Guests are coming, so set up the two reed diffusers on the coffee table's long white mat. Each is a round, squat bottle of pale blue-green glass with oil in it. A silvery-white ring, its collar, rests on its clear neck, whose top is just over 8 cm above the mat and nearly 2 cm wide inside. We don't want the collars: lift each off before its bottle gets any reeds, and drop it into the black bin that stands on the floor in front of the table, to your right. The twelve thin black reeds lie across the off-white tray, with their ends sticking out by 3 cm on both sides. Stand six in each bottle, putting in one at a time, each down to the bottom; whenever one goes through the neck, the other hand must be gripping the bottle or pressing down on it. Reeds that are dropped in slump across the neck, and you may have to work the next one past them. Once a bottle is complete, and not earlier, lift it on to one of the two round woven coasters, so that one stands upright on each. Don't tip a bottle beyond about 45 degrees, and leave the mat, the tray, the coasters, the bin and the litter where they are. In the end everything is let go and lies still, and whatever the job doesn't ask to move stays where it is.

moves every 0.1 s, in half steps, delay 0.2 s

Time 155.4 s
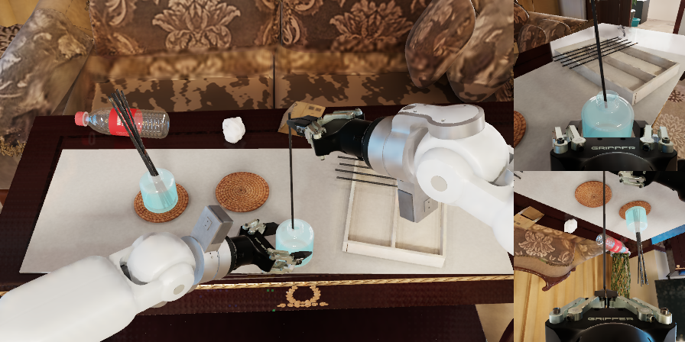C547 R512650416441541570422496437002e621624300 L520717410571549550558500418068e397662316

R501522497 L499506498
R498514497 L499506498
R501518497 L499506498
R502524496 L499506498
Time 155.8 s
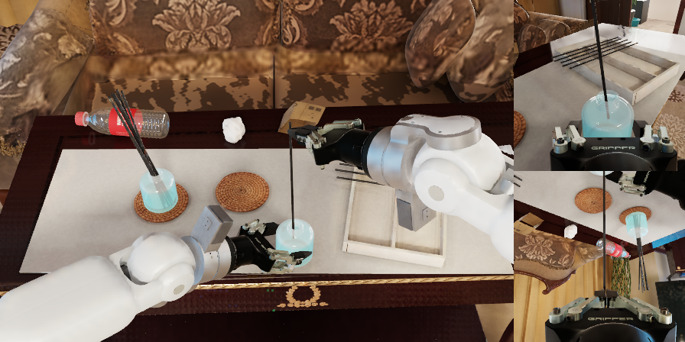C547 R512654415442542570422495437002e621624300 L520717410571549550558500418068e397662316

R503528498 L499506498
R503532498 L499506498
R503532498 L499506498
R503532498 L499506498
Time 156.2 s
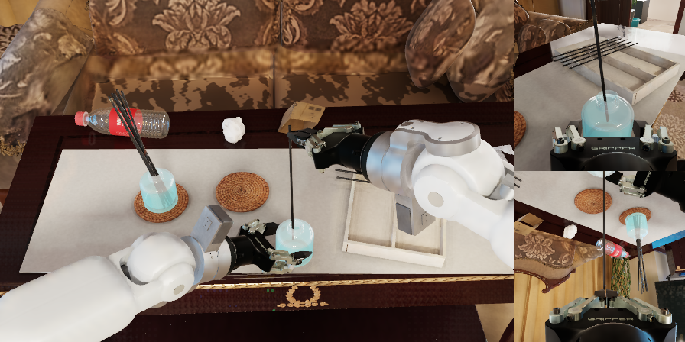C547 R512656415441541570422496437002e622624299 L520717410571549550558500418068e397662316

R502532496 L499506498
R502530496 L499506498
R502530496 L499506498
R503532498 L499506498
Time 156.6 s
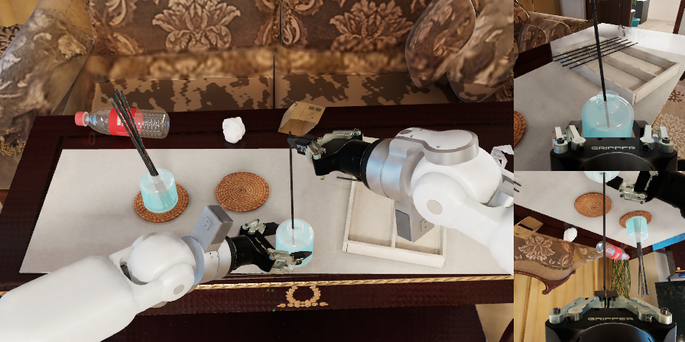C547 R512658415441541570422496437002e622625299 L520717410571549550558500418068e397662316

R503532498 L499506498
R503526498 L499506498
R502520499 L499506498
R502516499 L499506498
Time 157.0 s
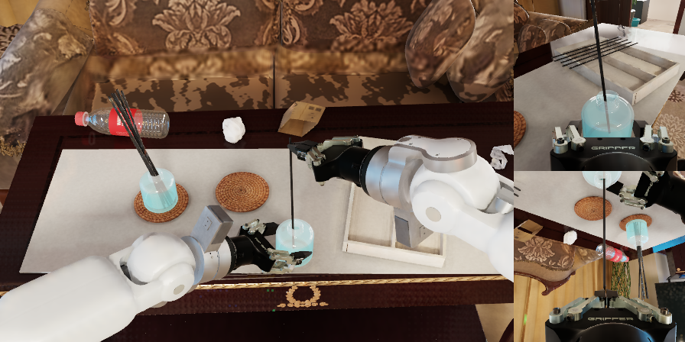C547 R512661414441541570422496437002e622626299 L520717410571549550558500418068e397662316

R502516499 L499506498
R502516499 L499506498
R502516499 L499506498
R502512499 L499506498
R500506500 L499506498
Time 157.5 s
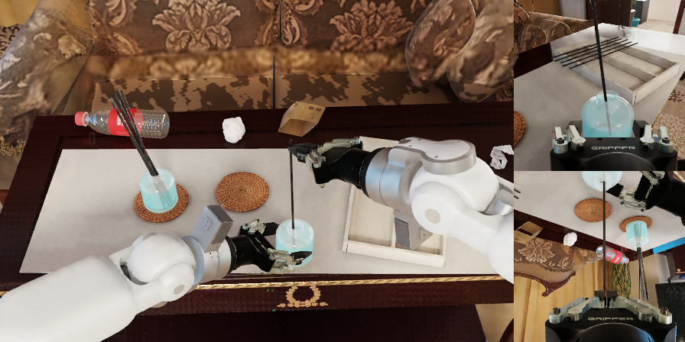C547 R512662414442542570422496437002e622627300 L520717410571549550558500418068e397662316

L499506498
L499506498
L499506498
L499506498
L499506498
R500500500499500498515 L499506498
R500500500499500498515 L499506498
R500496500500500500511 L499506498
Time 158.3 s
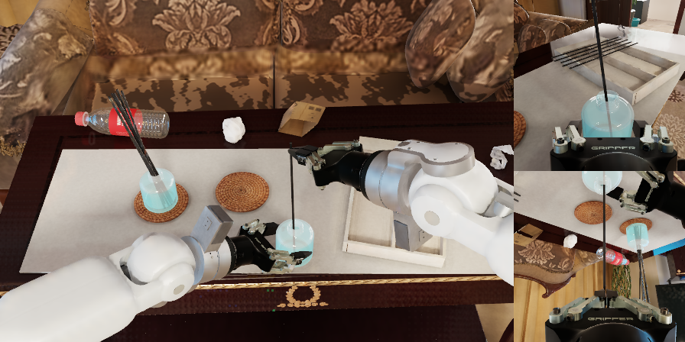C547 R512664414442542570422496437004e622627300 L520717410571549550558500418068e397662316

R501496502 L499506498
R501496502 L499506498
L499506498
L499506498
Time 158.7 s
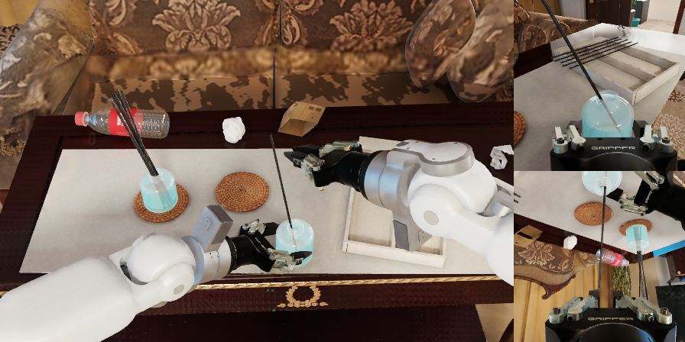C547 R512664414442543569422496437016e622627300 L520717410571549550558500418068e397662316

R517482482499500503500 L499506498
R535466465498502504500 L499506498
R550472474496512512500 L499506498
R552490489491520520500 L499506498
